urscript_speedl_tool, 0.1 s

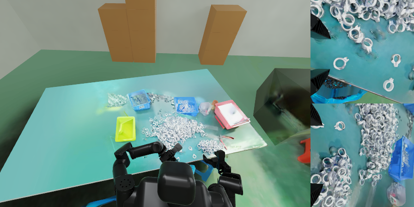R 440 1089 397, -17 61 78, 98 0 21, 94. L 156 1139 378, 35 91 24, 58 0 -81, 55. Camera 1196, 0 75 66, 100 0 0

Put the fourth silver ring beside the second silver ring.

speedl(in_tool([0.000, 0.000, 0.000, 0.00, 0.00, 0.00]), a=5) # right
rq_move(0) # right
speedl(in_tool([0.027, 0.035, 0.011, -0.07, -0.01, 0.04]), a=5) # left
rq_move(105) # left
